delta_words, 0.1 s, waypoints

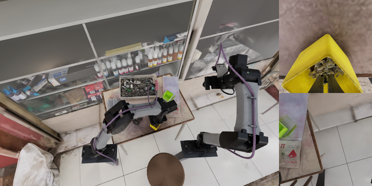R 402 637 434, -3 89 45, 100 1 5, 90. L 107 890 302, -1 100 -2, 96 2 26, 4. Camera 947, 0 86 51, 100 0 0

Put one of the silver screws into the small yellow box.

L left 1 up 2 ccw 1 close 4
